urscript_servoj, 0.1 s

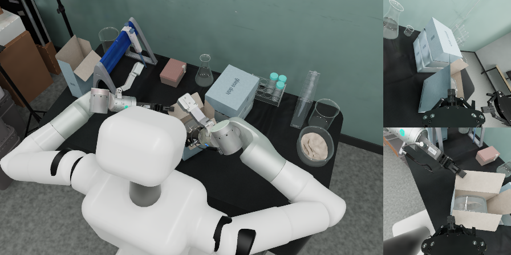R joints 65 43 -69 -128 98 59 -26, 326 47 234, 27 61 -74, 92 -40 1, 0. L joints 9 54 -2 -117 -104 46 -1, 412 151 223, 53 -76 -38, -37 -60 71, 1. Camera -250 -233 1255, 50 23 -83, 42 -91 0
servoj([1.1421, 0.7592, -1.2083, -2.2360, 1.7038, 1.0336, -0.4469]) # right
rq_move(255) # right
servoj([0.1539, 0.9503, -0.0312, -2.0476, -1.8072, 0.8005, -0.0087]) # left
rq_move(252) # left

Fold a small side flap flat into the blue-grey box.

servoj([1.2184, 0.6533, -1.3313, -2.1682, 1.7410, 0.9560, -0.5040]) # right
rq_move(255) # left
